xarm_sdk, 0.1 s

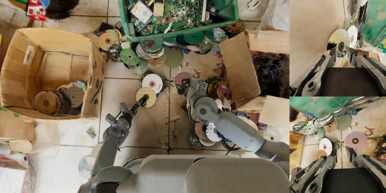R 419 -45 134, 53 26 -81, -1 -95 -31, 27. L 357 152 29, 71 -50 -50, 41 -29 87, 29. Camera 136 131 1347, 18 1 -98, 0 -100 -1
right.set_servo_cartesian([419.4, -44.6, 133.5, -158.9, -30.0, -11.3])
right.set_gripper_position(224)
left.set_servo_cartesian([357.1, 152.1, 29.4, 119.9, 0.1, 54.7])
left.set_gripper_position(244)

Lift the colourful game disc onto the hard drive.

right.set_servo_cartesian([416.9, -40.3, 131.7, -159.0, -30.0, -12.3])
right.set_gripper_position(214)
left.set_servo_cartesian([357.2, 152.4, 29.6, 120.1, 0.1, 54.7])
left.set_gripper_position(252)
